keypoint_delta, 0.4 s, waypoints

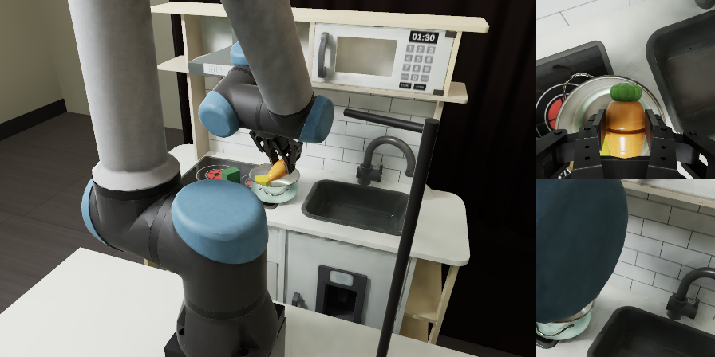R 35 436 841, 23 94 27, 77 0 -64, 35. Camera 520, 0 49 87, 100 -1 0

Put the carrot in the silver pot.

R500514498526500478472499522
